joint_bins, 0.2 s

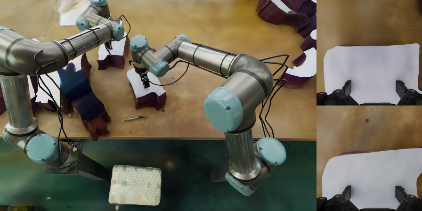R joints 133 -59 87 -119 -90 -68, 406 80 100, 1 1 -100, -94 -35 -1, 88. L joints 63 -58 85 -118 -90 -111, 666 278 99, 2 0 -100, -99 11 -2, 88. Camera -194 -20 1095, 41 2 -91, 1 -100 -1

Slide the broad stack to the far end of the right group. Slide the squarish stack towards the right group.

125 125 133 125 128 127 254 126 128 129 128 128 126 255
